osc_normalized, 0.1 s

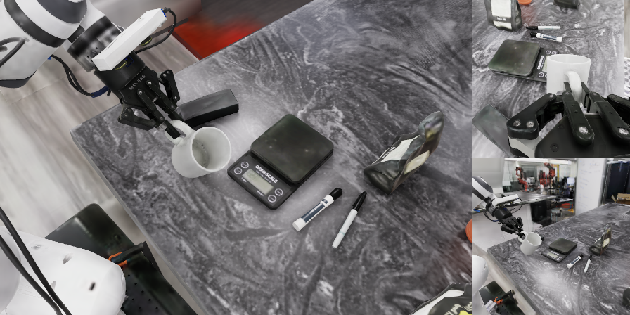R 325 99 130, 19 -76 -63, -97 -23 -2, 18. Camera 45 -351 779, 39 42 -82, 72 -69 0

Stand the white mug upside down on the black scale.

[0.020, -0.023, 0.037, 0.097, 0.022, -0.029, 1.00]
